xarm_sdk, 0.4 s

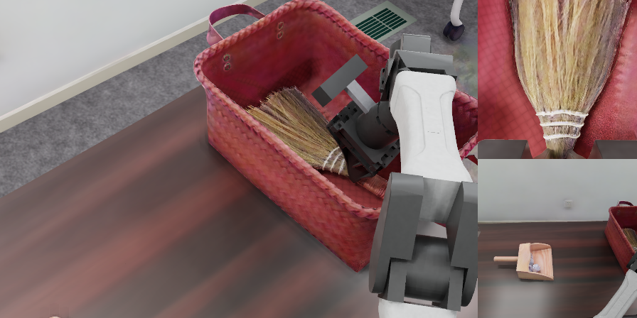R 511 -159 24, 35 31 -88, 61 -79 -4, 16. Camera -21 142 777, 62 -13 -78, -21 -98 0
arm.set_servo_cartesian([510.9, -158.8, 23.7, -177.7, -28.1, 36.8])
arm.set_gripper_position(179)

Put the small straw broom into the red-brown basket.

arm.set_servo_cartesian([511.9, -156.5, 28.7, -178.4, -27.4, 38.0])
arm.set_gripper_position(0)
